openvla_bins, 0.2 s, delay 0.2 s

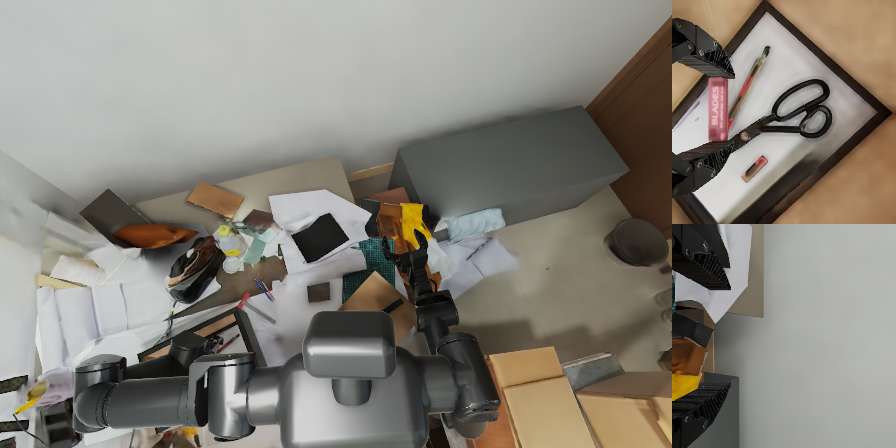R 229 28 1241, -21 -77 61, 97 -22 6, 105. L -454 486 1257, -8 38 92, -34 86 -38, 78. Camera 1394, -1 -41 -91

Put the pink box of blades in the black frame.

128 128 128 128 128 128 255 128 130 132 130 126 127 153
